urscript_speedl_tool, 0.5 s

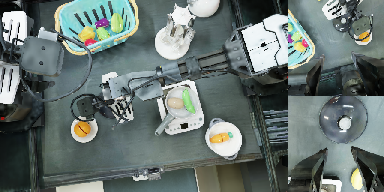R -80 625 69, -12 99 -2, -36 -2 93, 43. L -200 390 111, 25 97 3, -11 6 -99, 48. Camera 712, 0 99 14, 100 0 0

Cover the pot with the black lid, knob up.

speedl(in_tool([0.013, 0.015, 0.037, 0.00, 0.01, 0.00]), a=5) # right
rq_move(77) # right
speedl(in_tool([0.000, 0.000, 0.000, 0.00, 0.00, 0.00]), a=5) # left
rq_move(62) # left
